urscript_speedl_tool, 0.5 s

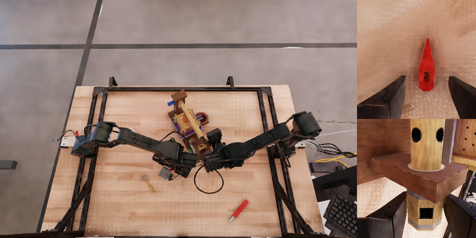R 150 965 335, -26 71 65, -33 -70 63, 32. L -38 1022 234, -1 100 0, -87 0 49, 41. Camera 1043, -1 90 43, 100 1 0

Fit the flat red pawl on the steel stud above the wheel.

speedl(in_tool([0.000, 0.000, 0.000, 0.00, 0.00, 0.00]), a=5) # right
rq_move(193) # right
speedl(in_tool([0.001, 0.001, 0.006, 0.00, 0.00, -0.02]), a=5) # left
rq_move(243) # left
